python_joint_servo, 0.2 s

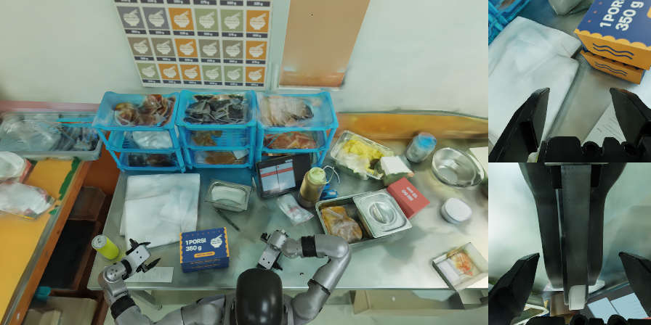R joints -108 -55 91 -38 2 34 71, 248 -67 67, 28 -6 -96, 46 88 8, 80. L joints 60 79 59 22 -56 -19 -79, 175 363 125, 64 -47 -61, -73 -63 -28, 59. Camera -124 37 1131, 57 3 -82, 5 -100 1
right.servo_j([-1.884, -0.967, 1.587, -0.660, 0.030, 0.596, 1.231])
right.gripper.move(0.080)
left.servo_j([1.047, 1.373, 1.037, 0.381, -0.984, -0.329, -1.375])
left.gripper.move(0.059)

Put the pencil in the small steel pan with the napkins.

right.servo_j([-1.993, -1.028, 1.470, -0.687, 0.164, 0.568, 1.345])
left.gripper.move(0.060)
